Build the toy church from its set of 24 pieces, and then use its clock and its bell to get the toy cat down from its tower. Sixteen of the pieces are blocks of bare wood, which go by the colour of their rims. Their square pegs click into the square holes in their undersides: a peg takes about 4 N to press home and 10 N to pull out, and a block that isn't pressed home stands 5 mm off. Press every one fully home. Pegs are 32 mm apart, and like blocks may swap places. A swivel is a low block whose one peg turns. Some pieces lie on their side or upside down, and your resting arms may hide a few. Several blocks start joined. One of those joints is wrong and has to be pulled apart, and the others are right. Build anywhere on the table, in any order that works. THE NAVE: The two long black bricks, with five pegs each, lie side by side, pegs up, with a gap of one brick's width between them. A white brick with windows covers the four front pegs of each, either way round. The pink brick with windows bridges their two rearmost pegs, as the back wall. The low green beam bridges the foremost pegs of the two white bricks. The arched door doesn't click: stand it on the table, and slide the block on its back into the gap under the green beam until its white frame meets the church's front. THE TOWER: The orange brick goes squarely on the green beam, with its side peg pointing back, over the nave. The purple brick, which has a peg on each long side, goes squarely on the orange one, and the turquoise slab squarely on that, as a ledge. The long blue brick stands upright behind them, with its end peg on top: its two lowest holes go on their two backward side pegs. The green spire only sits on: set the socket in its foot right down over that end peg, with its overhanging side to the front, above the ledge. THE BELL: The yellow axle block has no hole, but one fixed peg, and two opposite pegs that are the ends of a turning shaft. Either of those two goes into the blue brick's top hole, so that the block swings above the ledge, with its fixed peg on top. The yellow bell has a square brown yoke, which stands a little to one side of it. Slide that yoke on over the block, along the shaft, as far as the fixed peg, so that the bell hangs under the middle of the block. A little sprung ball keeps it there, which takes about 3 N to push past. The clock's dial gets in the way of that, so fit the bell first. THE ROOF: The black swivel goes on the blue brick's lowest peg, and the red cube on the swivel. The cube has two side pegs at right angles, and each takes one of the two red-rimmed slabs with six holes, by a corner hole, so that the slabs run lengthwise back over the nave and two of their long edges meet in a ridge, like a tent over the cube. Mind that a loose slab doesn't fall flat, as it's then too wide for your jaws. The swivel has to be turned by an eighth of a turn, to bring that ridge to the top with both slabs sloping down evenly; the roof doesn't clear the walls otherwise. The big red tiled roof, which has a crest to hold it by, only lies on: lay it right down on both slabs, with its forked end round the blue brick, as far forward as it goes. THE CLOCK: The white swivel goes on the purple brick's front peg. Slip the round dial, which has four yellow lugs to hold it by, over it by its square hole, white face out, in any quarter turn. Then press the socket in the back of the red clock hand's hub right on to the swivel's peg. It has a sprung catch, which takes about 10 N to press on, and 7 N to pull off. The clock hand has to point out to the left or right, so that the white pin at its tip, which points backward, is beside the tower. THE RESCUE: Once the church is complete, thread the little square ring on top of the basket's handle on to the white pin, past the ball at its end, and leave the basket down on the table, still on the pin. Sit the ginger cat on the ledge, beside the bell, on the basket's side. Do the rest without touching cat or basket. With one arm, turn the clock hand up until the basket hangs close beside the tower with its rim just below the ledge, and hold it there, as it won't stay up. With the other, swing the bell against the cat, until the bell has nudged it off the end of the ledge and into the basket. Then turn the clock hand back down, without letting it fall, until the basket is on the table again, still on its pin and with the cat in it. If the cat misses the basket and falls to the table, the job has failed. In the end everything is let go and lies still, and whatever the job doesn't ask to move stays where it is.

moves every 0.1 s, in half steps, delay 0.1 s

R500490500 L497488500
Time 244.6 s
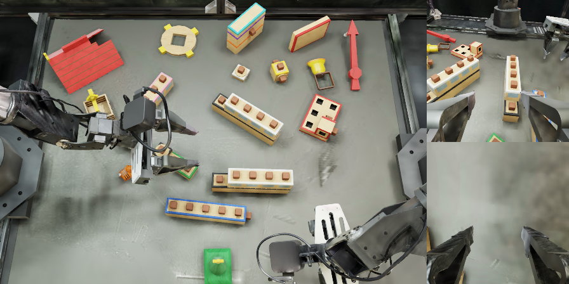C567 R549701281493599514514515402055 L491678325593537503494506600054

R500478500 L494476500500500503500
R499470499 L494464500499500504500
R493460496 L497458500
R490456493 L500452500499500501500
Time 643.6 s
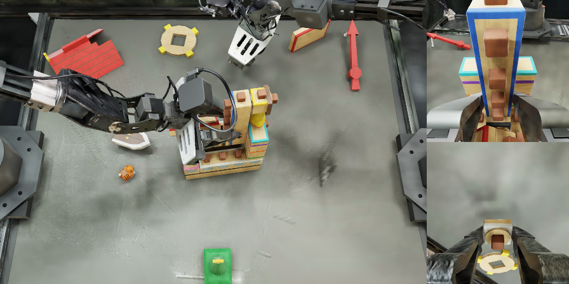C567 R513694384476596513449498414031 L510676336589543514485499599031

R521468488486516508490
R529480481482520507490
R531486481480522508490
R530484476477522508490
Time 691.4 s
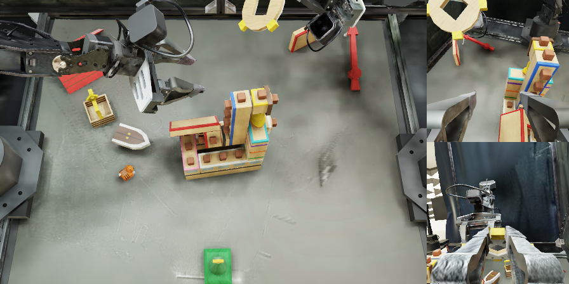C567 R527633379407473475470513595016 L492655349586548519475506597052

R514510495493498490490 L492526469
R511506497494498494490 L495520474501504499500
R511510497493498493490 L499524476503504500500
R511510494492498491490 L502524473503506500500
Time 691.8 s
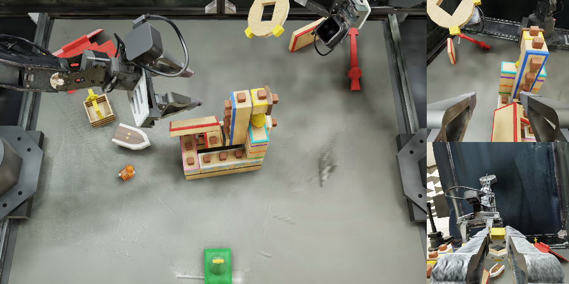C567 R529635378406477474470518594016 L491658345587546519476505597052

R514514492492498489490 L503530472503506500500
R516514493492498489490 L505534470504506501500
R514512495492498489490 L506536472506506500500
R514514495492498489490 L505536470504506501500
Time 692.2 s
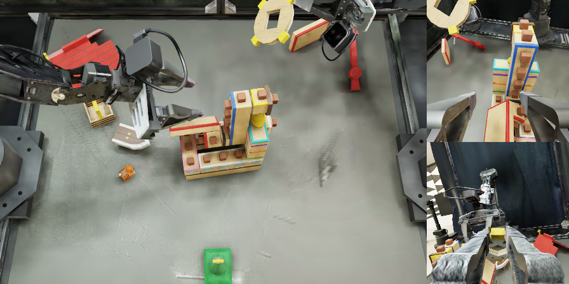C567 R531638377405481473469524592016 L492661341588544518479503598052

R513512493493498490490 L503530475504506501500
R516516493492500489490 L507532479503506503500
R517520492489498486490 L514532480504506501500
R520524489487498484490 L519534479504506501500
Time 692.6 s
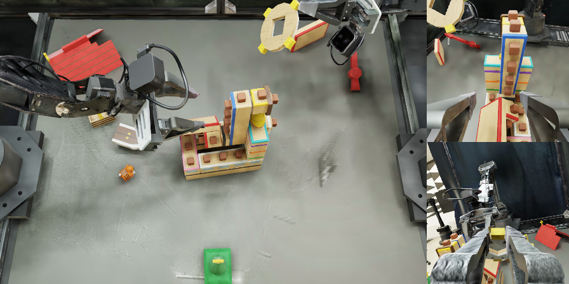C567 R533640375405486473470530590016 L493664337589543516481502598052

R521524490487498484490 L519534476504506501500
R517518492490500487490 L516526482
R517520489489500486490 L517522489
R517522486487498484490 L523516495
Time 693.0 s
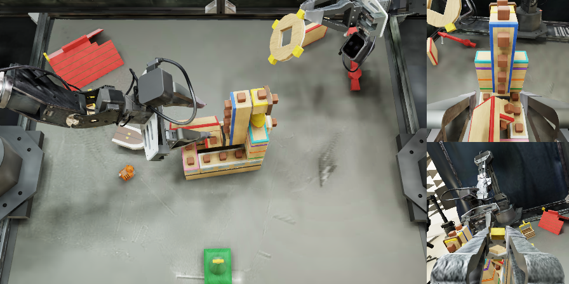C567 R536644374404493472472538588016 L496669335589543515483500599052

R519526487487498484490 L528516498
R520528486487500484490 L528512498
R514522489487500487490 L523508497
R510522487489498486490 L518508499
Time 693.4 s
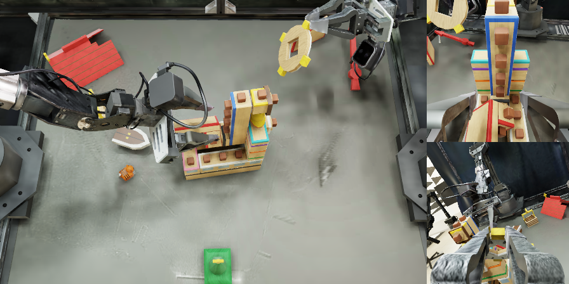C567 R539648371404499471474546585016 L500671335589544515484500599052

R510524485489498486490 L517510497
R512528480489496483490 L518506499
R512528480487498481490 L518504502
R509522486489498486490 L514506500
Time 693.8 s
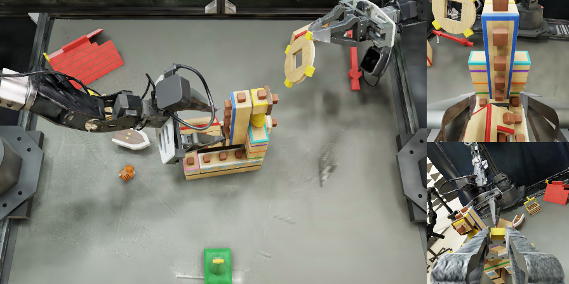C567 R540652368405506469477553582016 L502673335589544515484500599052

R506522483490498487490 L511502500
R503524480490496484490 L507500501
R502526476492494483490 L506498500
R500528472490494484490 L504500499
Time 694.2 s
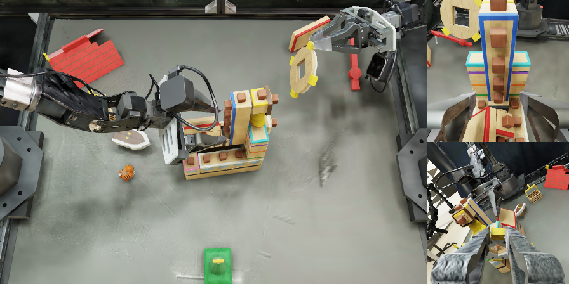C567 R542655365406512467480558579016 L503673335589544514484500599052

R499526470490494484490 L504500499
R496526470490494484490
R493524470493492484490
R492524469493490484490
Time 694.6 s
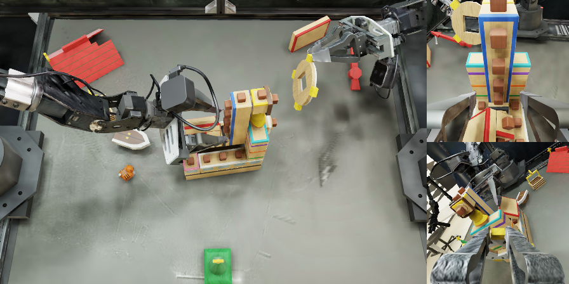C567 R541659361409519463482563576016 L504673335589544514484500599052

R493524470493492484490
R493524470493492484490
R495520477496494487490
R493520476496494487490
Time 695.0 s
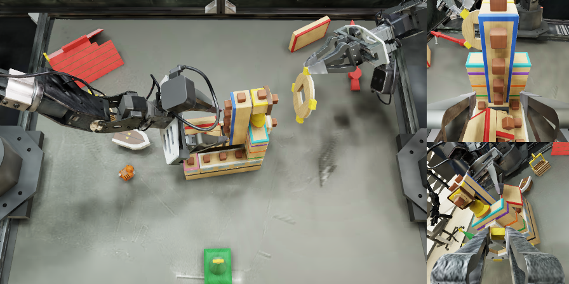C567 R540663357413525458484566573016 L504673335589544514484500599052

R495522472495494486490
R495524466496492484490
R493524467496492484490
R495520474496494487490
